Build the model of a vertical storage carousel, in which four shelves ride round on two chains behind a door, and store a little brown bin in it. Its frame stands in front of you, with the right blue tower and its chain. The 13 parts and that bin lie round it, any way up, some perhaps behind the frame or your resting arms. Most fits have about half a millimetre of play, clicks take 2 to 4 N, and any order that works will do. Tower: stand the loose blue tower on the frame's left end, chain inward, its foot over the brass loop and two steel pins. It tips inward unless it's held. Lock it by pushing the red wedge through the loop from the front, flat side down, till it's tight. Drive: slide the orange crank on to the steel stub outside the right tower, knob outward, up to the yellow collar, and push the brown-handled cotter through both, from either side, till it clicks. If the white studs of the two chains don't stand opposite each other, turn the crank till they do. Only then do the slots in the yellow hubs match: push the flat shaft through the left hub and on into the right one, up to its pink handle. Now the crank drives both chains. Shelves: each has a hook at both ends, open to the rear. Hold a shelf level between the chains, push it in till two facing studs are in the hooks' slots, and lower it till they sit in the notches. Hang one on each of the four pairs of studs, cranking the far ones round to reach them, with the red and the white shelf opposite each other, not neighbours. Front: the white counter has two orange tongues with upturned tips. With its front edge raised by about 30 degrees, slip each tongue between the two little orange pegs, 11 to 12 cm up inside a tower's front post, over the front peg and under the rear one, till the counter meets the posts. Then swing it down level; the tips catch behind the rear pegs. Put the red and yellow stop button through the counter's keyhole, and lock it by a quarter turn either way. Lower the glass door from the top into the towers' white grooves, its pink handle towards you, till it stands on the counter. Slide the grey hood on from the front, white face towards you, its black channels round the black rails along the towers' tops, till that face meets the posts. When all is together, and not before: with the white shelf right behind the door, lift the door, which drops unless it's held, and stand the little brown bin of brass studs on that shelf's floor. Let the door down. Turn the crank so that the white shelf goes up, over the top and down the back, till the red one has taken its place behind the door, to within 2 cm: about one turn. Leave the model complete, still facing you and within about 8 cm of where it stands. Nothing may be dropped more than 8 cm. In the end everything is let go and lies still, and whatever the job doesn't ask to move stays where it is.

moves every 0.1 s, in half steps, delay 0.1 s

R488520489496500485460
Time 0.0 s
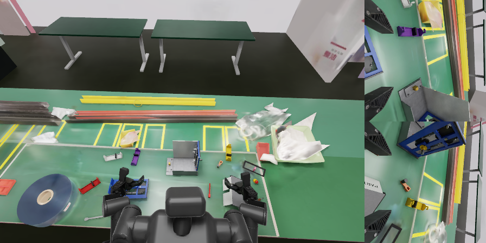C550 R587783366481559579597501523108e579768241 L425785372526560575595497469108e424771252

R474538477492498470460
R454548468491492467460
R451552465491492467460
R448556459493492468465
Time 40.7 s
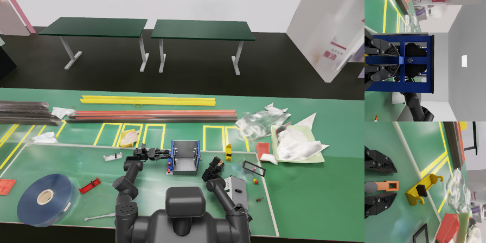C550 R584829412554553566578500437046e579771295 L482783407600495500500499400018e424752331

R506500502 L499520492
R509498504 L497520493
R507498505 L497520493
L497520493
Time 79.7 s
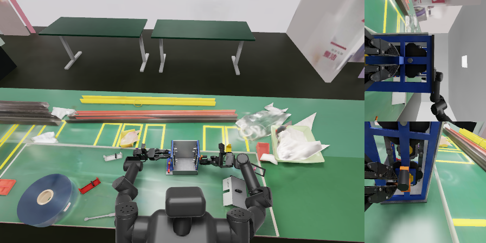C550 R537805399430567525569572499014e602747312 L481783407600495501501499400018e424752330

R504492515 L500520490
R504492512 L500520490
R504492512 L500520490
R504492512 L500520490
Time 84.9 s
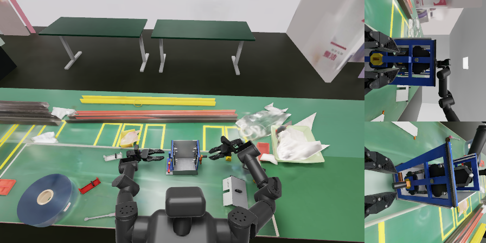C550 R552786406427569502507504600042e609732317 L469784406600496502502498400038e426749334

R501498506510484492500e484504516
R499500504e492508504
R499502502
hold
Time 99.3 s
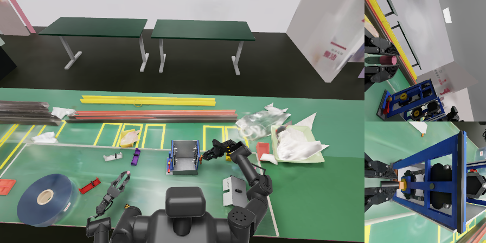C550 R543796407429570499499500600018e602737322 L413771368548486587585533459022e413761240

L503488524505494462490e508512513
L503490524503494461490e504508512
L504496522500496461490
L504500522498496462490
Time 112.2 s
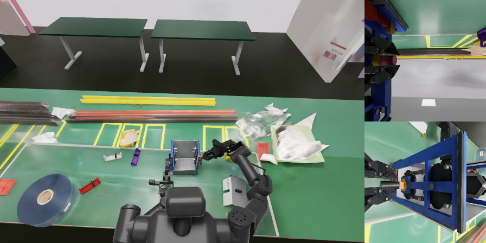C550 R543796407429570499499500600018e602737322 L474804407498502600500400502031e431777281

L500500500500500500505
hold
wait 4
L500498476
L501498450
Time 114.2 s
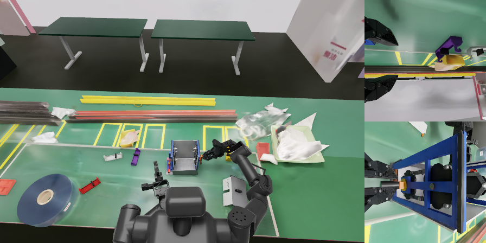C550 R543796407429570499499500600018e602737322 L448807399469530590496405530067e429777279

L439502513483474479500
L441506515484474477500
L440506512484474474500
L444506510485476472500
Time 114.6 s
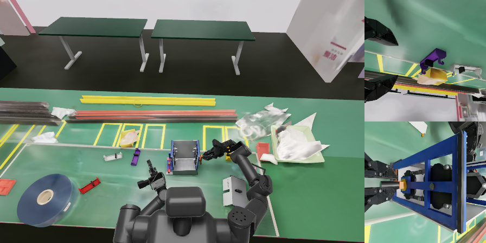C550 R543796407429570499499500600018e602737322 L435810400458550576471414541067e430777286

L446504511488478472500e512500521
L449504510489478470500e515500520
L448506508490478469500
L448504508490478469500
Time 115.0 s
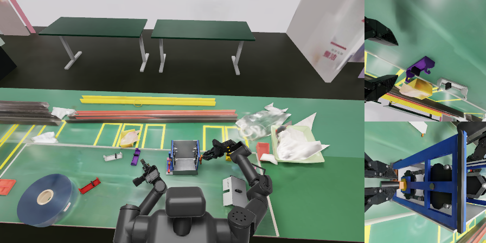C550 R543796407429570499499500600018e602737322 L425813401460566564447427543067e431776291

L450502509491478467500
L449502510493478468500
L447502509494480467500
L451502507494480467500
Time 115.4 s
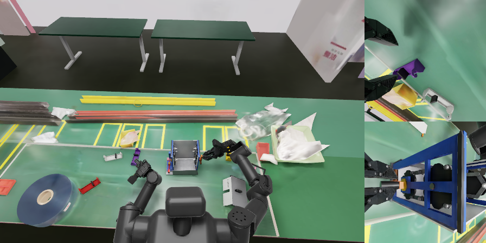C550 R543796407429570499499500600018e602737322 L418814402468577555428443539067e430775296

L450498509499480467500e502494521
L455500508499480467500e503494520
L472502502499488480500
L475498504501488481500
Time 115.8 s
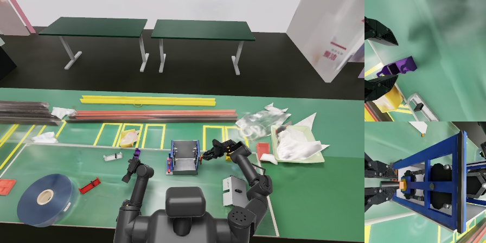C550 R543796407429570499499500600018e602737322 L408814404480585549412463529067e430773301

L478502504502488477500
L472498505502488480500
L480500503501490481500
L486500502501490481500
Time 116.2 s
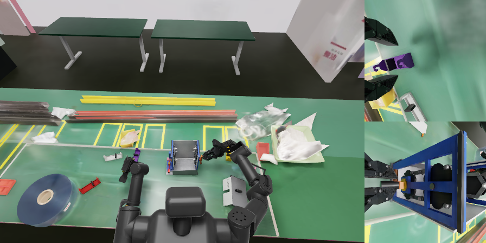C550 R543796407429570499499500600018e602737322 L405815404490587549405476522067e429772303

L486498502501490481500
L486498502502490484500
L486498502502488477500
L489500502503486468500
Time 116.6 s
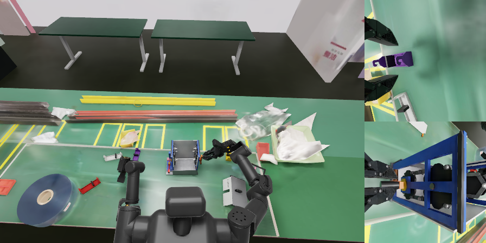C550 R543796407429570499499500600018e602737322 L403815404499587549402490516067e429771305

L486498502503488478500
L493498503501494491500
hold
hold
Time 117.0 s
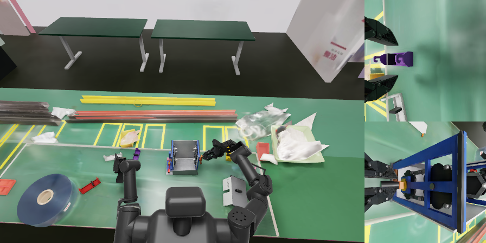C550 R543796407429570499499500600018e602737322 L401815405505586550401499510067e429770307

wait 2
L505522511
L509542521
L508534516
L502526514
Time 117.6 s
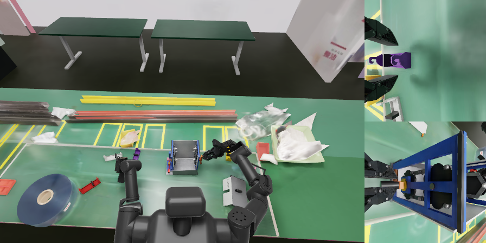C550 R543796407429570499499500600018e602737322 L403821407505586550401500510067e431770309

L497526518
L503528517e492496504
L502522514e487496501
L494516508
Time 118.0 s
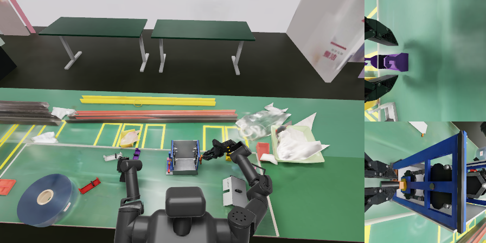C550 R543796407429570499499500600018e602737322 L403826411505586550400501510067e432770310

L497514508
L499512509
L500510507
L501508506e482498497
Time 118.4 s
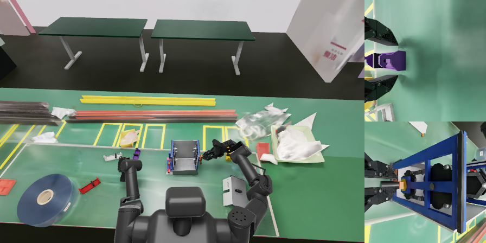C550 R543796407429570499499500600018e602737322 L403828412505586550401500510067e431769311

L498508506e479498495
L492510501
L497508500
hold
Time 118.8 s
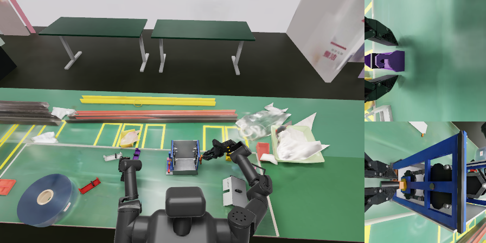C550 R543796407429570499499500600018e602737322 L403830413505586550400500510067e429769311

hold
hold
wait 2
L500500500500500503463
L500500500502500501463
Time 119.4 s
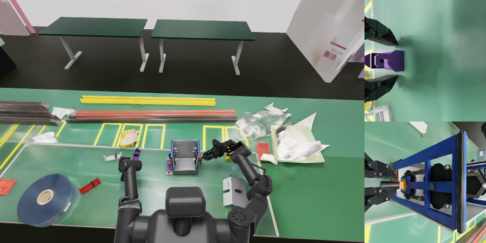C550 R543796407429570499499500600018e602737322 L403830413505586550400499510059e429769311

L502500501500500500471
L501502498498500499487
L500502497500500500487
L500502497500500500487
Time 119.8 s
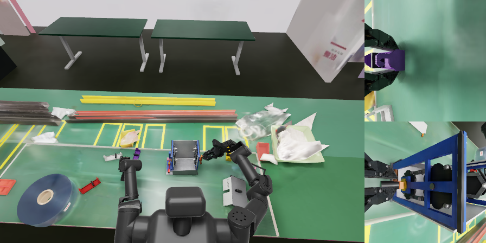C550 R543796407429570499499500600018e602737322 L403830413505586551401500510044e429769311

L500466497
L500430500
L492444480507510497490
L488476450512520494490
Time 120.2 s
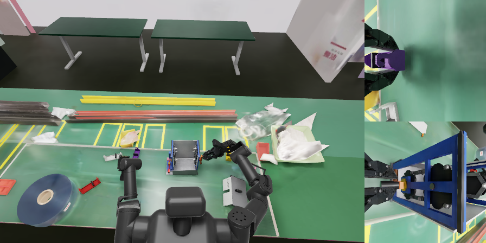C550 R543796407429570499499500600018e602737322 L404820412508585552401501513044e426769308

L482508439506514495490
L481506440504512498490
L488498438504518498490
L481502433501516498490
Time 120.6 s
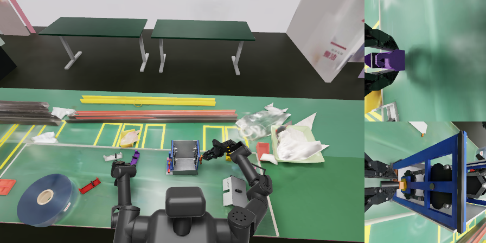C550 R543796407429570499499500600018e602737322 L402822401517583553403504524044e421772297

L481504433500516500490
L482502429500518503490
L482502431499518504490
L482502431497518505490
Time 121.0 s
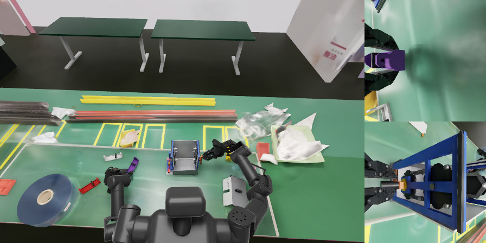C550 R543796407429570499499500600018e602737322 L399822387523583551407504536044e416772283

L483500430497520505490
L482502431495518507490
L485502438497516508490e467478440
L488498448498516506490e468476445
